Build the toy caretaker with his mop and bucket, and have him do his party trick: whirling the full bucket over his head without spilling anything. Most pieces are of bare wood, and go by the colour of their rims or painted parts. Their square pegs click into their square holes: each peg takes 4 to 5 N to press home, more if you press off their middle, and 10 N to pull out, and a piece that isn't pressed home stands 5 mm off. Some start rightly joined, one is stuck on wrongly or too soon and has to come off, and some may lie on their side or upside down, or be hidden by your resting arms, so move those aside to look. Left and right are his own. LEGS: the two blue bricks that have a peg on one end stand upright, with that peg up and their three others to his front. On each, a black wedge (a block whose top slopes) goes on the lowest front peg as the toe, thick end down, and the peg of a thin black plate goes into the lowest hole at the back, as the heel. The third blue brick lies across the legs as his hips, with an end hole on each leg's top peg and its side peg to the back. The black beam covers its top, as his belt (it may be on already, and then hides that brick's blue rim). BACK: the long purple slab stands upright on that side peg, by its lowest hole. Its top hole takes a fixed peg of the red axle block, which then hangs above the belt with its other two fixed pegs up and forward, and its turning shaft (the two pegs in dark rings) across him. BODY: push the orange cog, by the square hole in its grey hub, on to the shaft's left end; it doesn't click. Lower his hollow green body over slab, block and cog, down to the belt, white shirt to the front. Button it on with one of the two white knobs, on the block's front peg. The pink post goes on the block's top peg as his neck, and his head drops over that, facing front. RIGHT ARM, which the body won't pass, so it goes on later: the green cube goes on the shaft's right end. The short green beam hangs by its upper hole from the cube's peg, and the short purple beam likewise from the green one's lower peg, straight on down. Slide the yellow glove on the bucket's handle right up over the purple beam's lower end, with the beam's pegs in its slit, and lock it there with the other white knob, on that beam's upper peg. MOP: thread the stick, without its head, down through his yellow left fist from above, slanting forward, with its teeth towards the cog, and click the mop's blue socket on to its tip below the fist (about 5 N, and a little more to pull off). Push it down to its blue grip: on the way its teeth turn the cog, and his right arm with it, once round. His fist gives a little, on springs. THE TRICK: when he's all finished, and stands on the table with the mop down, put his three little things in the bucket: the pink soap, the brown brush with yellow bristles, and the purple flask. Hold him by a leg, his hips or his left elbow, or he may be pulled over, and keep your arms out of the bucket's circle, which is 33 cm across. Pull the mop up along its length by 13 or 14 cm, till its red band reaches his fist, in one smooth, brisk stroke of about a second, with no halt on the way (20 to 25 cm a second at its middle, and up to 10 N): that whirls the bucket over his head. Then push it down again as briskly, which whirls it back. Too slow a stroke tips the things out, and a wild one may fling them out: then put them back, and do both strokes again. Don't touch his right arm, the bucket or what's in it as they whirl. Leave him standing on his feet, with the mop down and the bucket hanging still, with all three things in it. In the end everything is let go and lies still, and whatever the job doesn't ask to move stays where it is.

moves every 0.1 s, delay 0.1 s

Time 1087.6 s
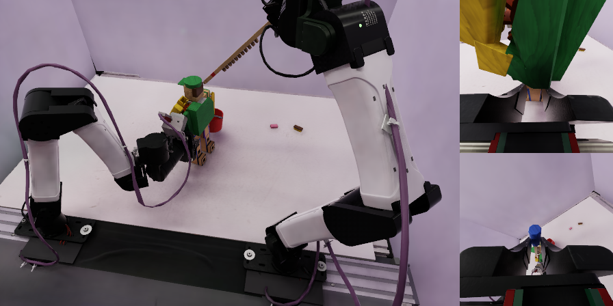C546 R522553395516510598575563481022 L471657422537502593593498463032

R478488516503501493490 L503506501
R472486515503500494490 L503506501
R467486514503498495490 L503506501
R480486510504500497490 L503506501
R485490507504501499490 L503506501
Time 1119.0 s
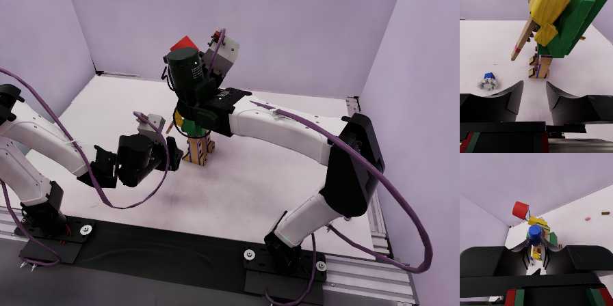C546 R482599414511508599586549487022 L456656405534525590594491467052

R500494499502500503490 L470504499473495510500
R500495500502500503490 L471501501473496508500
R501495500502500503490 L473499502473497507500
R501495500502500503490 L476497502473498506500
R500495500502500503490 L480494504473498505500
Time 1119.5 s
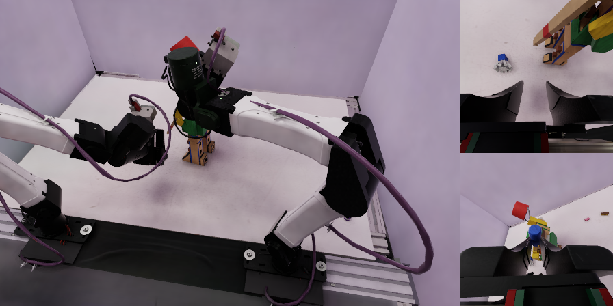C546 R482599414511508599587548487022 L443660407522558579597493478052

R500495500501500504490 L483492505473499504500
R499496501501500504490 L485492506474500503500
R499496501502500504490 L486496507474501504500
R499496500502500504490 L487497508474502504500
R499496500501500504490 L489496510474503504500
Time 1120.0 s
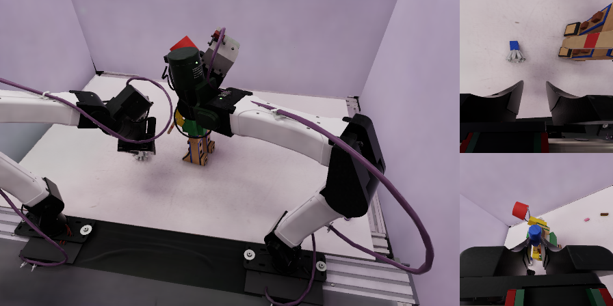C546 R482599414511508599587548487022 L434662410511582555599493491052

R499496500501500504490 L491495513475503503500
R500496501501500504490 L491494514476504503500
R499496500502500504490 L491495515476504503500
R499496500501500504490 L491496516476504503500
R499496500501500504490 L492497518476504502500
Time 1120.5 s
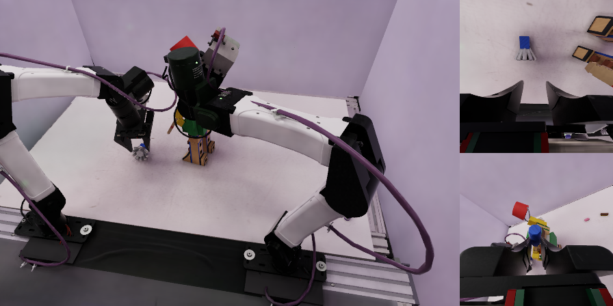C546 R482599414511508599587548487022 L429664416503597524600497499052

R500496501501500504490 L492498519476504502500
R500496501502500504490 L493500520477504502500
R499496500501500504490 L494501521477504502500
R499496500501500504490 L496502520479504502500
R499496500501500504490 L497501517482504501500
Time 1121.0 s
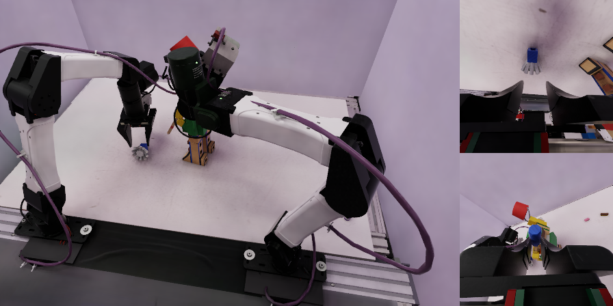C546 R482599414511508599587548487022 L427669424498600497600502503052

R499496500502500504490 L497499513485504500500
R499496500501500504490 L498495509488504499500
R499496500501500504490 L499494508491504499500
R500496501501500504490 L499494508494504499500
R500496501501500504490 L499495507495504498500
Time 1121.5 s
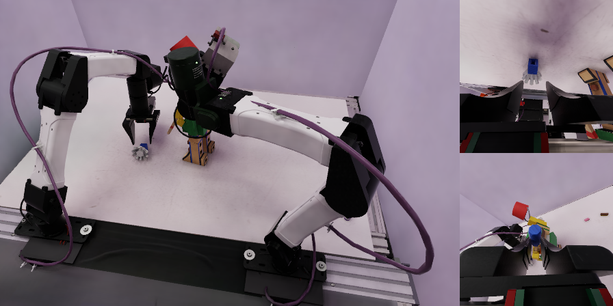C546 R482599414511508599587548487022 L427673429495598478600506504052

R499496500501500504490 L499496508495504498500
R499496500501500504490 L500496510495504498500
R499496500501500504490 L500496510496504498500
R499496500501500503490 L499494506498504497500
R499496500501500503490 L498492503499504497500
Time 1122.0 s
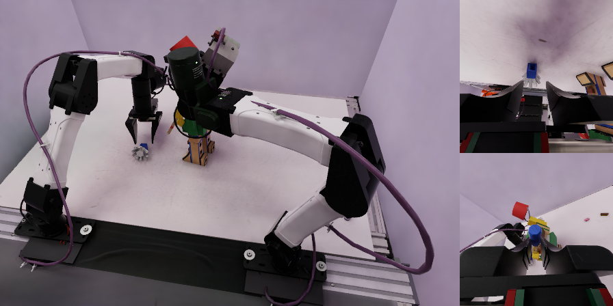C546 R482599414511508599587548487022 L427674431494596473600507504052

R499496500501500503490 L498490503500504497500
R500496501501500503490 L498491504501504497500
R500496501501500503490 L498491504501504497500
R499496500501500503490 L499491505501504497500
R499496500501500503490 L499491505501504497500
R499496500501500503490 L499491505501504497500
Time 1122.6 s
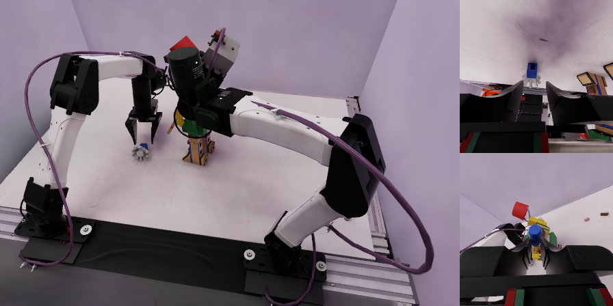C546 R482599414511508599587548487022 L427674431494596471600508504052

R500496501501500503490 L499492505502504496500
R500496500501500503490 L499492505502504496500
R499496500501500503490 L499493505501503497500
R499496500501500503490 L499493505502503497500
R499496500501500503490 L500493505502503497500
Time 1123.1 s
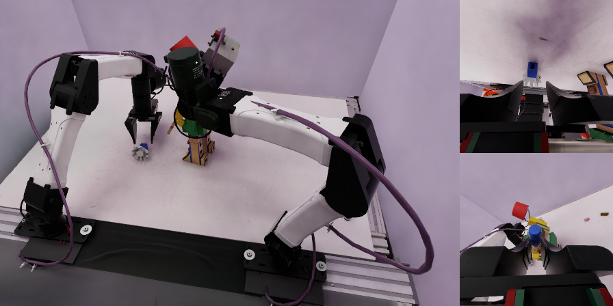C546 R482599414511508599587548487022 L427674431494596471600507503052

R499496501501500503490 L500494504501502497500
R499496500501500503490 L500494504501502497500
R500496500501500503490 L500494504501502498500
R499496500501500503490 L499494504502502498500
R500496501501500503490 L499494504502502498500
R499495500502500503490 L499495504501502498500
R499495500502500503490 L499495504501502498500
R499495500502500503490 L499495504501502498500
R500495501501500503490 L499495504502502498500
R500495501501500503490 L499495504502502498500
R500495501501500503490 L500495503501502498500
R499496500502500503490 L500495503501502498500
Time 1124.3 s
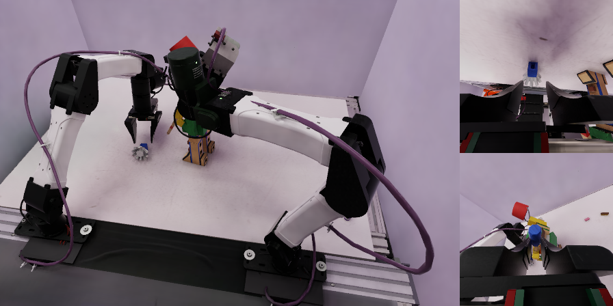C546 R482599414511508599587548487022 L427673431495596472600506503052

R499496500502500503490 L500495503501502498500
R499496500501500503490 L500496503501502498500
R499496500501500503490 L500496503
R499496501501500503490 L500496503
R499495500501500503490 L498503502497504497494
R499496501501500503490 L496509501493505496494
R499496500501500503490 L494514501490506496495
R499496500501500503490 L494513500491505496500
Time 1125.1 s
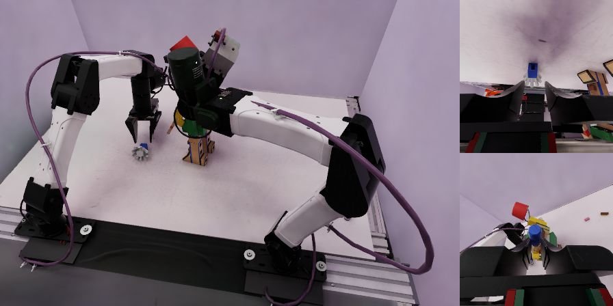C546 R482599414511508599587548487022 L426676432496595468600505500047

R499496500501500503490 L496509497495505497500
R499496500501500503490 L499504496498504497500
R499496501 L501503495500503497500
R499496500 L501505494500502498500
R499496500 L501507494
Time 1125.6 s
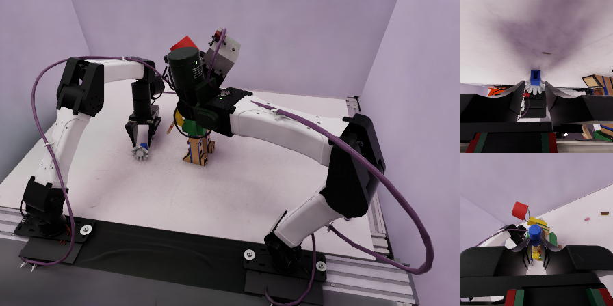C546 R483599414511508599586549486022 L425680431496593463600504498046

R498496500 L503506497502502497500
R499496500 L503503499502502497500
R499496500 L504500500503502497500
R499496501 L504498501503502497500
R499496500 L504497501502502497500
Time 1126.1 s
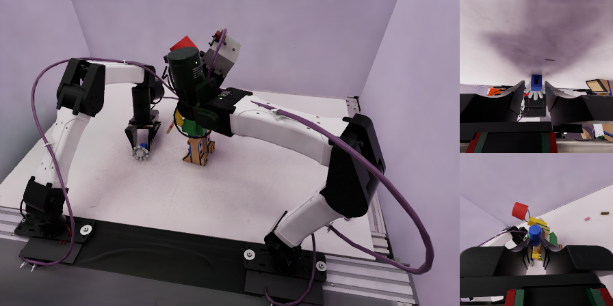C546 R483599414511508599586549486022 L424682430496592461600504498046

R499496500 L503497500502502498500
R498496500 L503496500502502498500
R499496500 L503496500502502498500
R499496500 L503496500502502498500
R499496501 L503496500502502498500
R499496500 L503496500502502498500
R499496500 L503497500502502498500
R498496500 L502496500502502498500
R498496500 L501496500
R498496500 L501495501
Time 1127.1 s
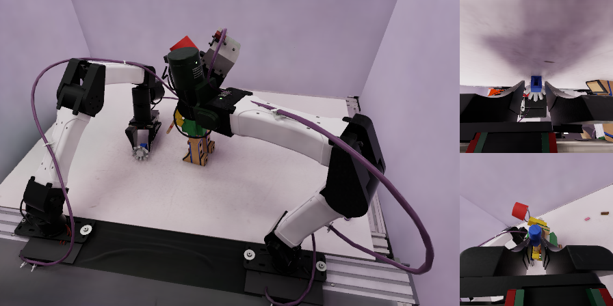C546 R483599414511508599586549486022 L424683430496592462600503497046

R499496500 L501495501
R499496501 L501494501
R499496501 L501494501
R499496500 L501494501
R498496500 L501494501
R498496500 L501494501
R499496500 L501495501
R499496500 L501496500
R499496501
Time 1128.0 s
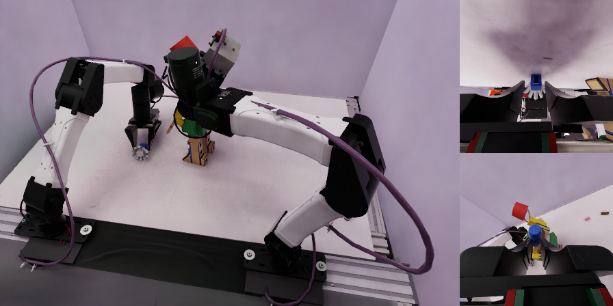C546 R483599414511508599586549486022 L425681430497593463600502497046

R498496500
R499496500
R498496500
R499496501
R499496500 L502503498500501501490
R499496500 L503505496501503501490
R498496500 L503504497501503501492
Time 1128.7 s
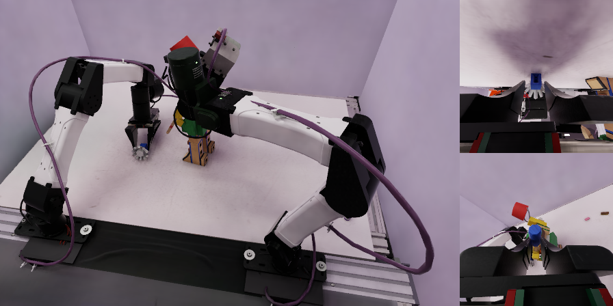C546 R483599414511508599586549486022 L425682430497593463600502496037

R498496500 L502503498
R498496500
R499496501 L499500502
R499496501
R499496500
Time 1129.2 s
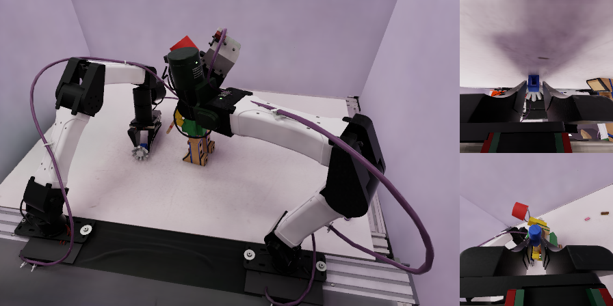C546 R483599414511508599586549486022 L426682429496593464600502495037

R498496500
R498496500
R499496500
R499496501
R499496500
R499496500
R498496500
R499496500
R499496500
R499496500
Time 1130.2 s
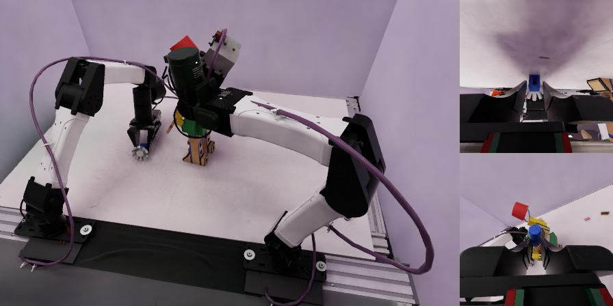C546 R483599414511508599586549486022 L425683429496593464600503494037

R499496500
R499496500
R499496500
R499496500
R499496500
R499496500
R499496501
R499497500
R499498501
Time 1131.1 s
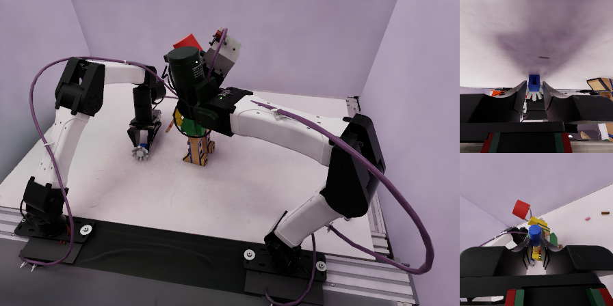C546 R483598414511508599585550486022 L425683429495593464600503494037

hold
hold
hold
L500500500500500500476
L500500500500500500476
